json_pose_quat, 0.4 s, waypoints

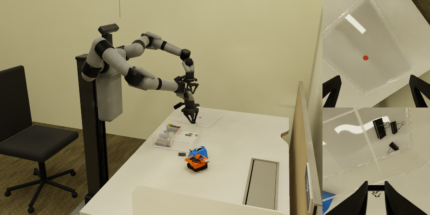R 481 86 119, 17 9 -98, 29 95 14, 22. L 362 413 196, 0 0 -100, -71 70 0, 89. Camera 943 -1638 850, -34 88 -34, 93 36 0
{"right": {"position": [0.481, 0.086, 0.119], "rotation": [0.080, 0.152, 0.983, 0.057], "gripper": 0.022}, "left": {"position": [0.362, 0.413, 0.196], "rotation": [0.002, -0.388, 0.922, -0.001], "gripper": 0.089}}

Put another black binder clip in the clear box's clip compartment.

{"right": {"position": [0.478, 0.138, 0.109], "rotation": [0.080, 0.226, 0.968, 0.072], "gripper": 0.015}}
